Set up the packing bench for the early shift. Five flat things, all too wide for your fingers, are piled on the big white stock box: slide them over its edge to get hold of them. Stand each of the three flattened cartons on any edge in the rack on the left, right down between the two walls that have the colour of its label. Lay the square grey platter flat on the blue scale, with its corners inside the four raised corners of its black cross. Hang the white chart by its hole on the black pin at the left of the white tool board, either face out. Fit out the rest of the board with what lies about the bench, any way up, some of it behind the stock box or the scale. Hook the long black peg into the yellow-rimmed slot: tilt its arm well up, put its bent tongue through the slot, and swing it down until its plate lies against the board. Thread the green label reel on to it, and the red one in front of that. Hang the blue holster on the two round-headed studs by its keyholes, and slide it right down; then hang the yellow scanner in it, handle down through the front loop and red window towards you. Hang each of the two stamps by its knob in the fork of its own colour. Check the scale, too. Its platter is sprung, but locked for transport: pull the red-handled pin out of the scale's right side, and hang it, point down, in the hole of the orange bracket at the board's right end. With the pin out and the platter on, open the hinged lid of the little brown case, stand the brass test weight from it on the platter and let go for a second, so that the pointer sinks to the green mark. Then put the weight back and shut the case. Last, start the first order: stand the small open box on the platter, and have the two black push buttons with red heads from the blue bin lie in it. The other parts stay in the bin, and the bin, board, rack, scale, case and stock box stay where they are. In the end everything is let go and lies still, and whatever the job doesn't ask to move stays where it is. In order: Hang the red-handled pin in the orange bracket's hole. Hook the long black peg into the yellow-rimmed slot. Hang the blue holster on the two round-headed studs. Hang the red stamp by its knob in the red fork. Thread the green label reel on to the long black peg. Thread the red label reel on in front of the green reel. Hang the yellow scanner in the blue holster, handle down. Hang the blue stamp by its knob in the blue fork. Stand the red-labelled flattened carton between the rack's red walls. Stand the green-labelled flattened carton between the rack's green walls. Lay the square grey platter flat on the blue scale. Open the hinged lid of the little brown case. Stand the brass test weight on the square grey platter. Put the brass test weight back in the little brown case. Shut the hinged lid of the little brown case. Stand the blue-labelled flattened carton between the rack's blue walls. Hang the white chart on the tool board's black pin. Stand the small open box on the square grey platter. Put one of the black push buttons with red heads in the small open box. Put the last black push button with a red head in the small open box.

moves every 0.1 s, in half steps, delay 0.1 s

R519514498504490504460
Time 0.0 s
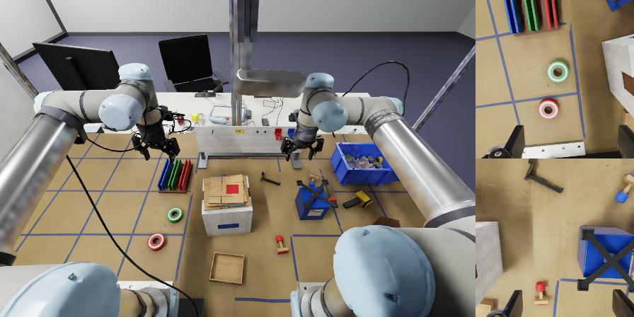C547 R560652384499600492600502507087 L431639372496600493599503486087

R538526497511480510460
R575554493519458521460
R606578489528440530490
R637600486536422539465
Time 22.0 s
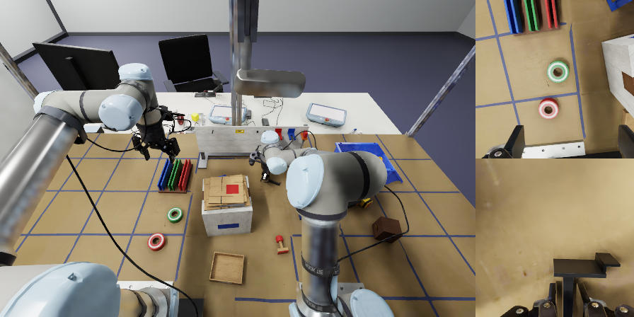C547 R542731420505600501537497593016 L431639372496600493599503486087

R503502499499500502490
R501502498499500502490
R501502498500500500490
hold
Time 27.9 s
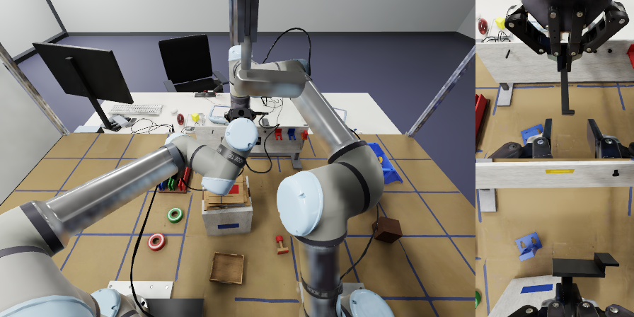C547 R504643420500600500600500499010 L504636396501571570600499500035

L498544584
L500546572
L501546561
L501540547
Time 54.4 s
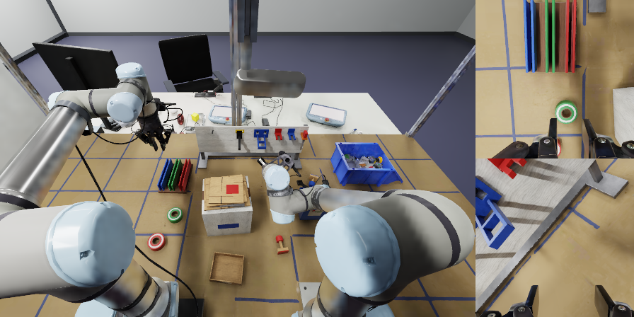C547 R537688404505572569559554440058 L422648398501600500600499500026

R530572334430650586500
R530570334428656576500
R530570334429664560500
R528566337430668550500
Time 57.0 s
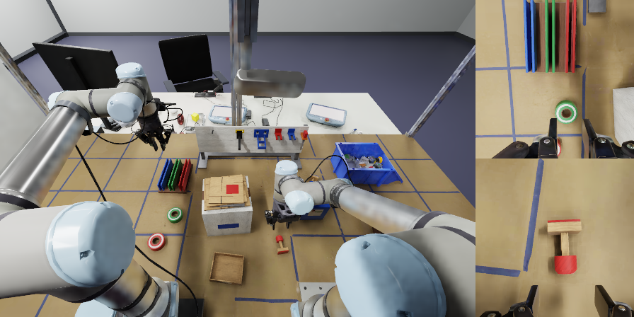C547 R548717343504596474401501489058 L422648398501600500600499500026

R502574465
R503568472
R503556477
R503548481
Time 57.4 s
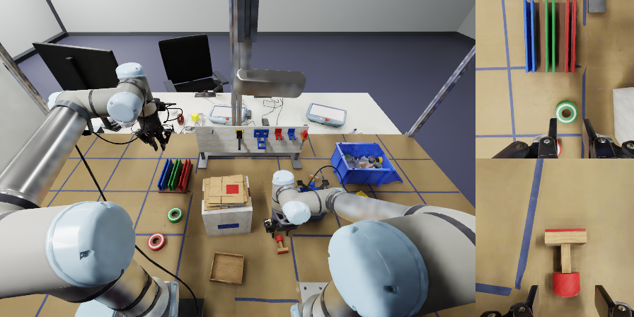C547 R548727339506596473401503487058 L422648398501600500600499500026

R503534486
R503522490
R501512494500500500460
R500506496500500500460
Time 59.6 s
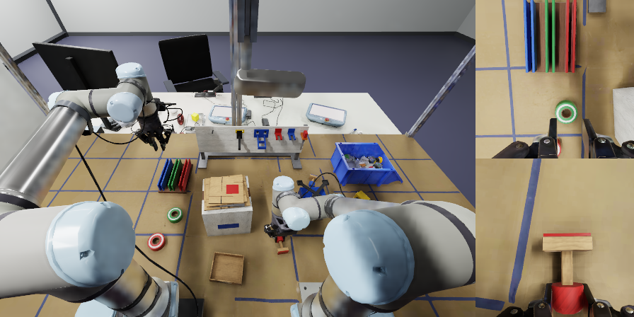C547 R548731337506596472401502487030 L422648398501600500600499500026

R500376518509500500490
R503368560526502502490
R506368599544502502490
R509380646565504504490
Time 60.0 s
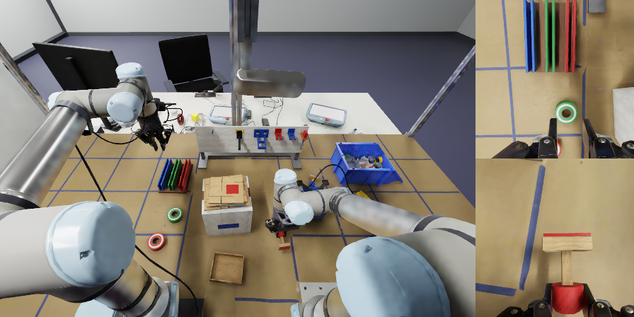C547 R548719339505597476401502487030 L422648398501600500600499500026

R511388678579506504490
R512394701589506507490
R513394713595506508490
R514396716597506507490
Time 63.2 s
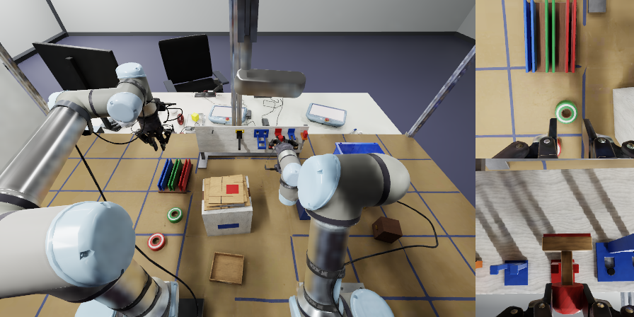C547 R555669441502526596400500502030 L422648398501600500600499500026

R502498519
R501500521
R502502523
R502502519
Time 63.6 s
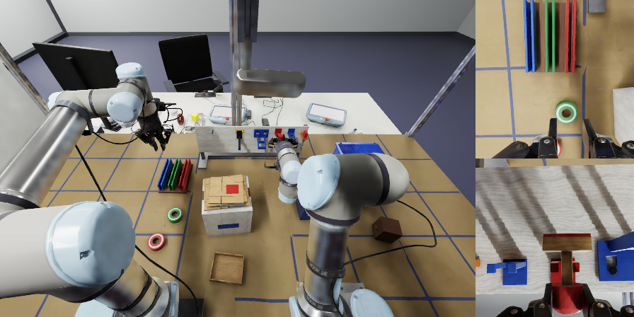C547 R555669443502526596400500503030 L422648398501600500600499500026

R502502514
R503502508
R502502505
hold
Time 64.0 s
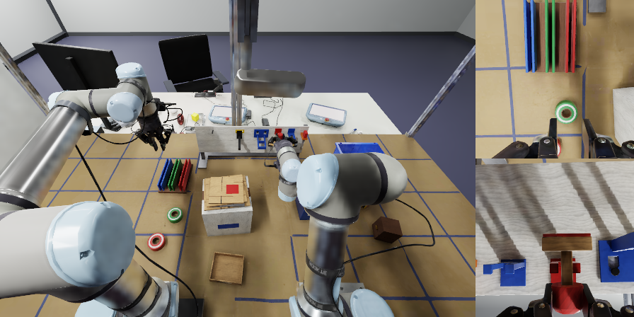C547 R555669444502527596400500503030 L422648398501600500600499500026

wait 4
R500500513503502499490
R500500527
R500502531504502500490
R500502531
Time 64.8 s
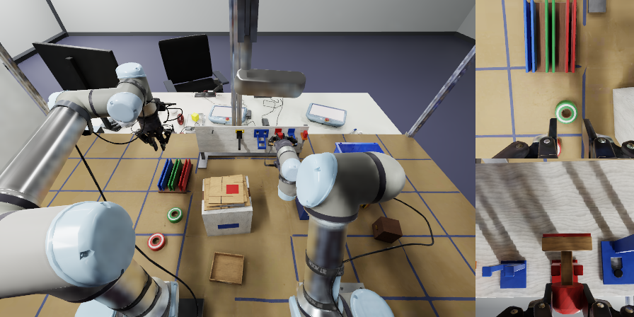C547 R555669446503526596400500503030 L422648398501600500600499500026

R499510524
R499516515
R498514508
R500510504
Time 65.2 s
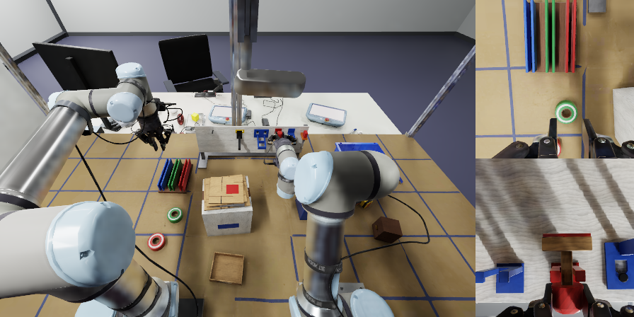C547 R555670449503525597400500503030 L422648398501600500600499500026

R499504502502500501516
R499502502502500501516
R500500500502500501516
R500500500500500500516
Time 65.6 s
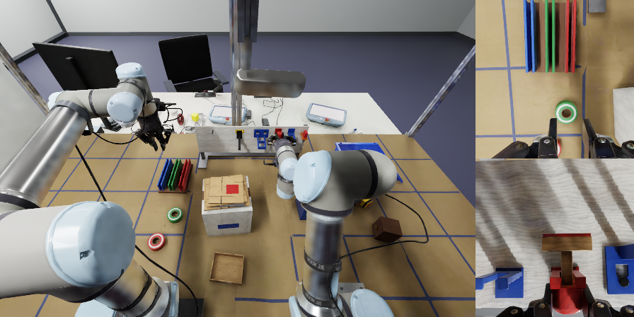C547 R555672450503525597400500503031 L422648398501600500600499500026

R498498499500500500513
hold
hold
R498492477 L504522493492504503540
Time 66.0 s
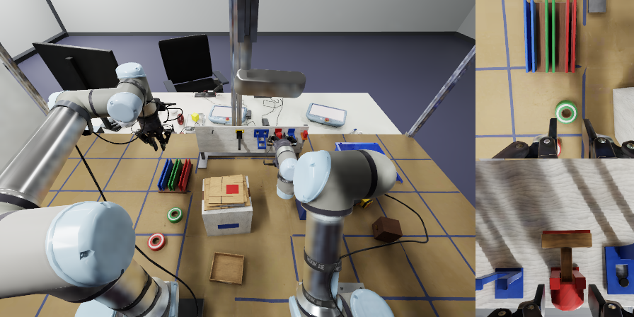C547 R555672450503525597400499503046 L422648398501600500600499500026

R498486454 L507544486482508504540
R498480425 L513588471466518510540
R500474403 L517628457451526513540
R511466394 L522662444437534518540
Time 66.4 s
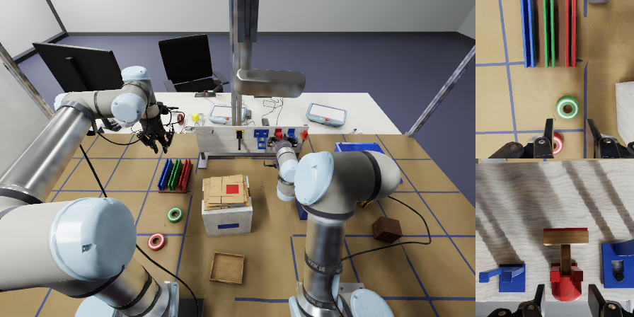C547 R555670445503525597400500504046 L422653396499600494600501497041

R519462391 L524688434427540521539
R547444376 L525702428419542522524
R572430362 L526710426417544523522
R591416347 L526708426417544523518
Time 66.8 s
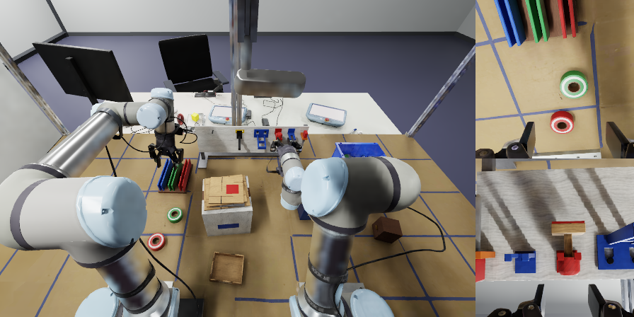C547 R557665432503525597400499504046 L425674390488593467598506480074

R603408337 L525706428418544521508
R600412342 L523682437427540519500
R596418349 L520662443436536517500
R575436379 L515624456449528512500
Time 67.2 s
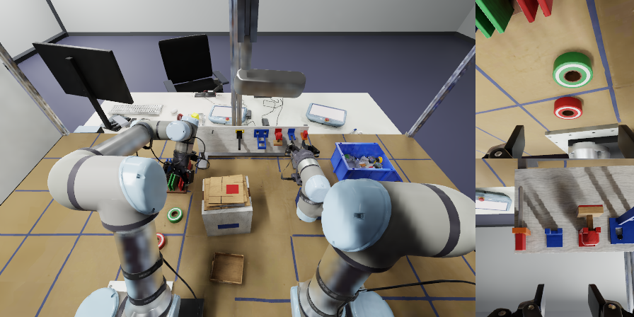C547 R569654414503524597400499504046 L428699381472576441592504461087

R559452406 L512594468461522510500
R536470438 L508560479475514505500
R521484463 L505536489487508504500
R510492480 L503518495492504503500
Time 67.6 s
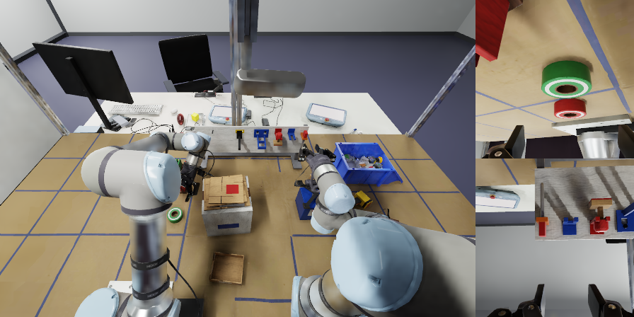C547 R577647401503524597400499504046 L430711377462563432588501452087

R505498489 L501508498
R503500495
hold
hold
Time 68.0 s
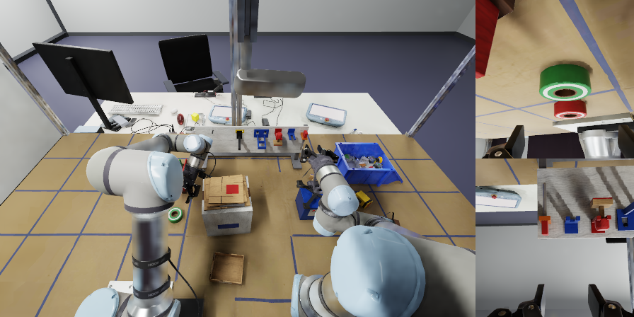C547 R578646400503524597400499504046 L430713376461561431587500451087

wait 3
L496518494501504498500
L495534488501508498500
L487558478501512498500
L482574469500514500500
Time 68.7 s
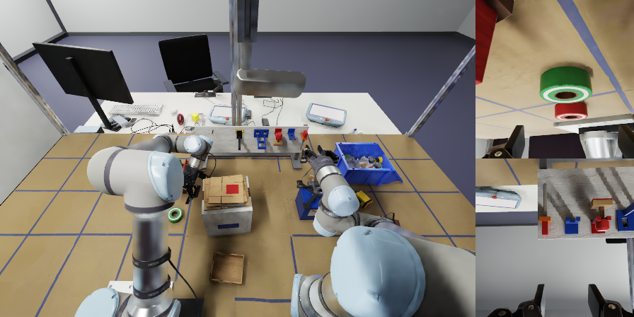C547 R578647399503525597400500503046 L430714376460561431586500450087

L476578459500512500500
L471576452500510500500
L470564453500506500500
L471552456
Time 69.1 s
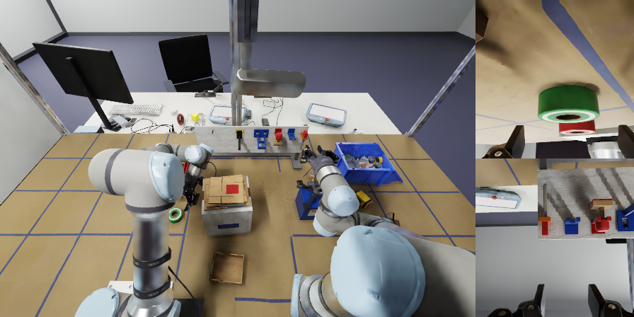C547 R578647400503525597400500503046 L427723372457561434584500445087

L474540462
L479532467
L485520477
L489512486
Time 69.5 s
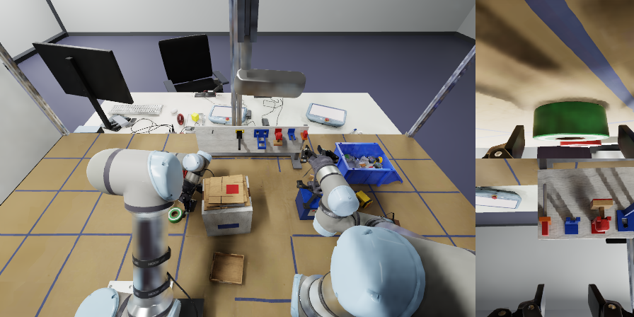C547 R578647400503525597400500503046 L424729367456561434583500445087

L493506492500500500460
L496502496500500500460
L498500499500500500460
hold
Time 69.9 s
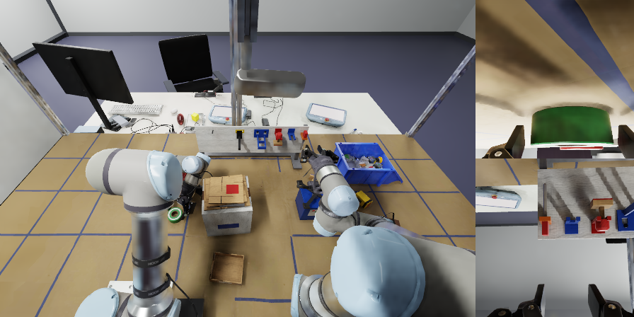C547 R578647400503525597400500503046 L423730365456561434583500444084

L500500500500500500460
L500500500500500500460
L500500500500500500460
L500500500500500500460
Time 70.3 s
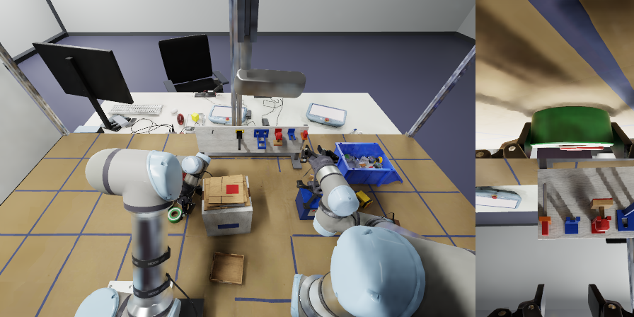C547 R578647400503525597400500503046 L423730365456561434583500444072

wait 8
L500476500
L500452500
L503412508503498499490
L507380517506498496490
L526380560523490489490
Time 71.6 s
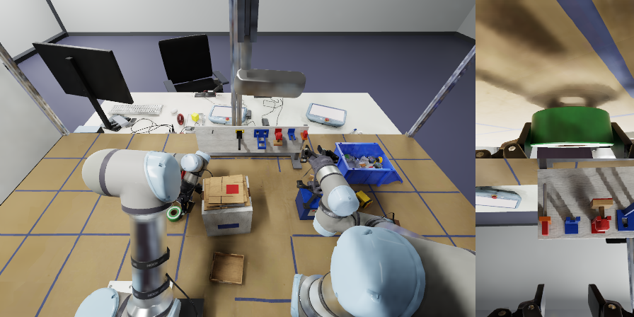C547 R578646400503525597400500503046 L423725366456561434583500445072

L542390598538482483490
L569408638556476479490
L588422663570472477490
L612426673581472481490
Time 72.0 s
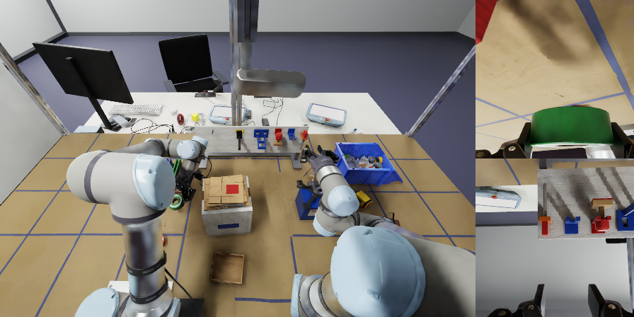C547 R578646400503525597400500503046 L428712375464572441587502450072

L632428672590472483490
L656426657594474487490
L672424643597478491490
L686424623598480493490
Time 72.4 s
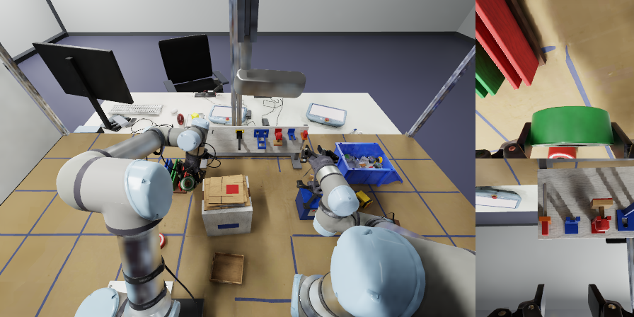C547 R578646400503525597400500503046 L442704396475591467592512463072

L696424608597484495490
L703424594597486495490
L708424585597488495490
L704426579595488494490
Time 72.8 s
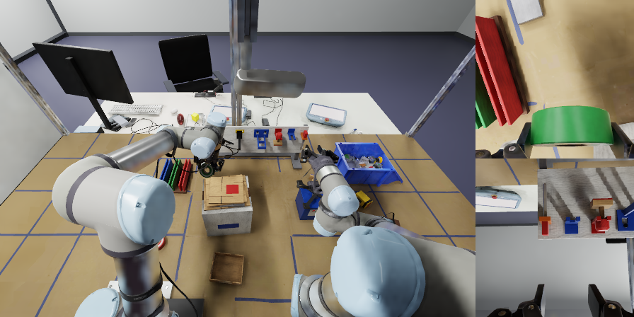C547 R578646400503525597400500503046 L465696410477597504595523477072

L700426574593490493490
L678434565582492492490
L655444556572492491490
L620458543555494492490
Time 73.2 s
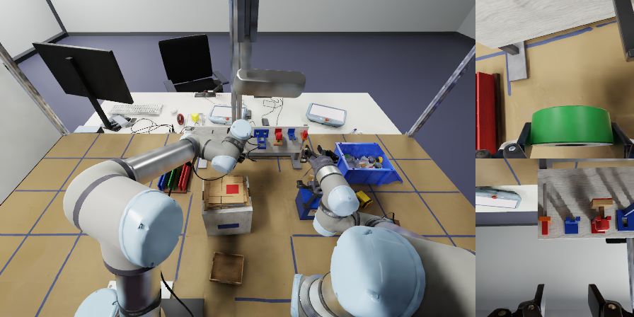C547 R578646400503525597400500503046 L489687419478589540596527491072

L589468532542496492490
L557480520527498496490
L534488513515500496490
L519494507508500497490
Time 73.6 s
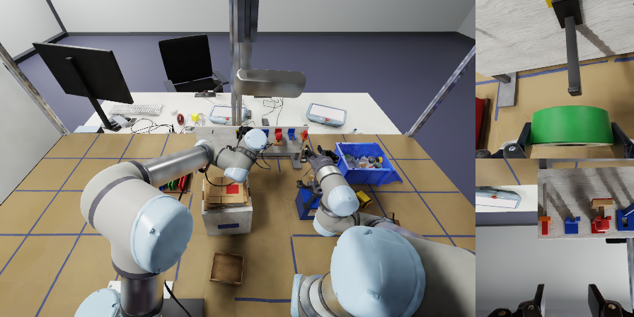C547 R578646400503525597400500503046 L500683423480580556597526498072

L509498505
L505500503
L504502502
hold
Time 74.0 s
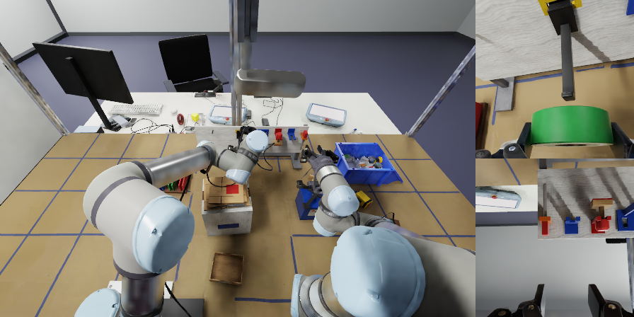C547 R578646400503525597400500503046 L502682424480579558597525498072

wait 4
L498498504
L499496506503500499490
L498498513
L498498517
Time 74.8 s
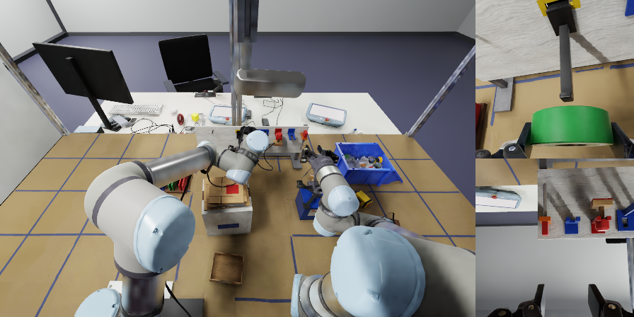C547 R578646400503525597400500503046 L502682424481579558597525499072

L498498521
L497500523
L498500526
L497500528
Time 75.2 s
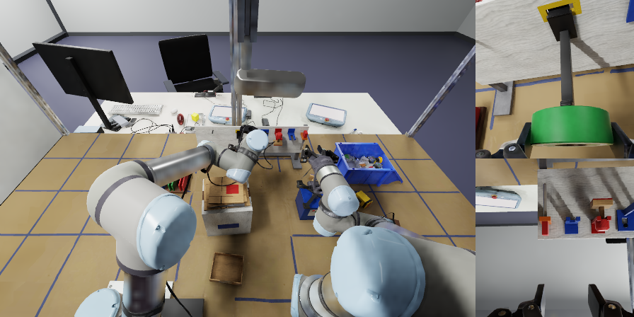C547 R578646400503525597400500503046 L502682427481579559597524499072

L498500521
L499500515
L498502508
L498502504
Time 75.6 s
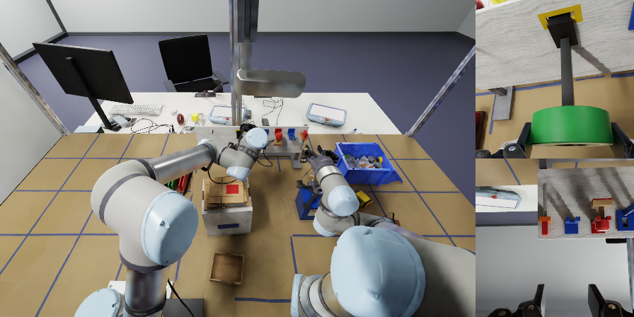C547 R578646400503525597400500503046 L502682429481578559597524499072

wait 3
L498502517
L499502533
L501502543
L500504549
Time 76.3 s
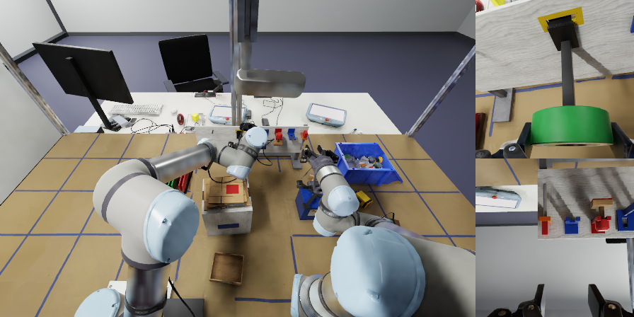C547 R578646400503525597400500503046 L502682431481578559597524499072

L500504549
L500506549
L500508549
L500510549
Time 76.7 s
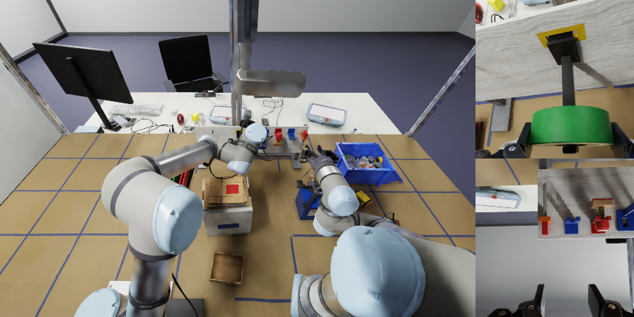C547 R578646400503525597400500503046 L502683437481579559597525499072

L502512550
L502512550
L501510538
L501506525
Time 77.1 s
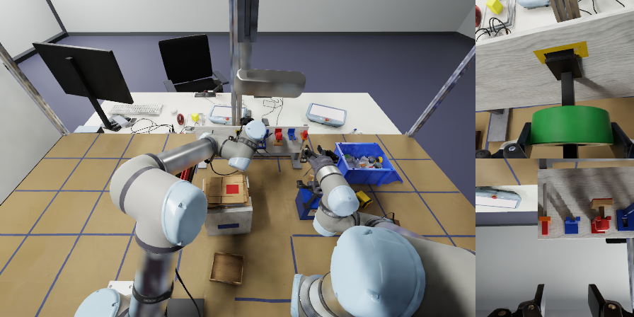C547 R578646400503525597400500503046 L502684443481579559597525499072

L500504513500500500515
L501502507500500500515
L501500503500500500515
L500500500500500500515
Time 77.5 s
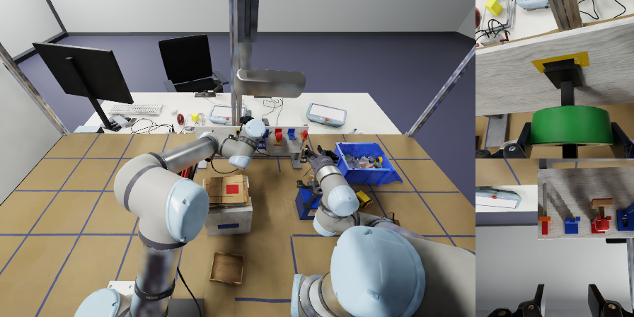C547 R578646400503525597400500503046 L502685446481579559597525499072

L500500500500500500515
hold
hold
hold
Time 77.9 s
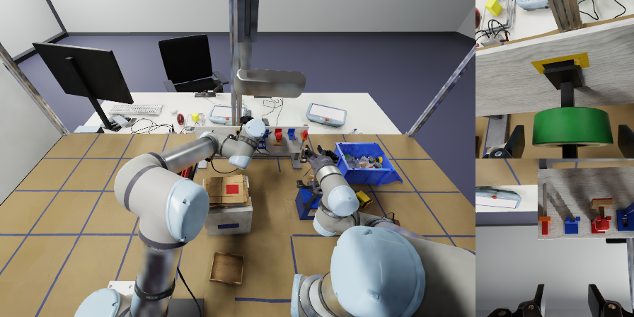C547 R578646400503525597400500503046 L502685446481579559597525499087

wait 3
L505482485
L510464471
L511440452
L511420438498500499500
L486422430489500499500
L459430426481500497500
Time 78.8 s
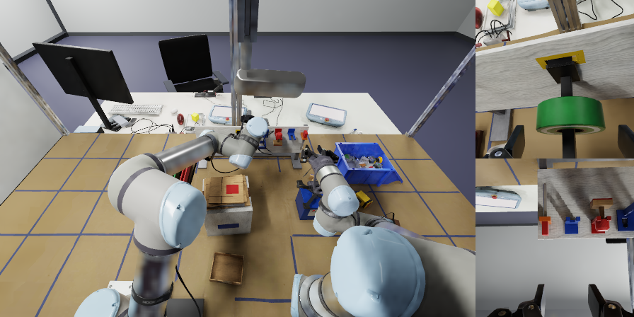C547 R578646400503525597400500503046 L503679441481579558597525499087

L410448416464500495500
L365464407450500493500
L333486400438502493500
L313502392432502493500
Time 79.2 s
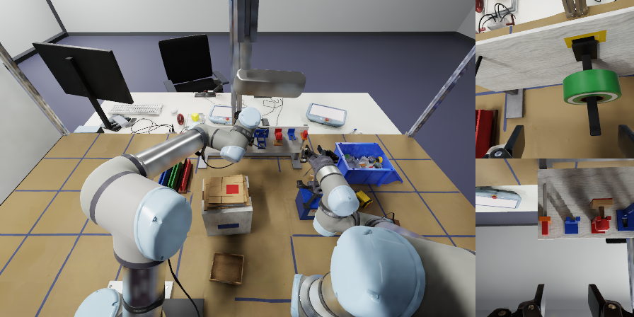C547 R578646400503525597400500503046 L494673432482586548597523495087

L306522386429502493500
L306536384428500495500
L311550377429500498500
L315560373429500498500
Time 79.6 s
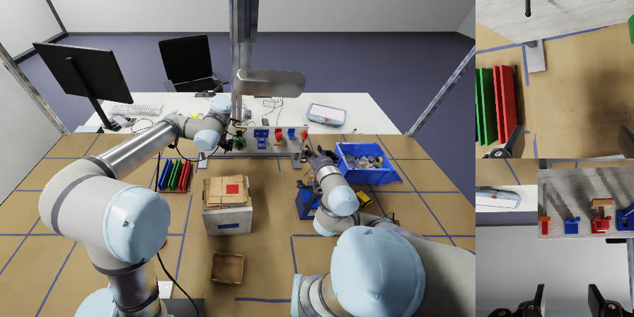C547 R578646400503525597400500503046 L471675419484597521598518489087

L324568366431502499500
L329574360430502501500
L340580352430502501500
L348584345429502502500
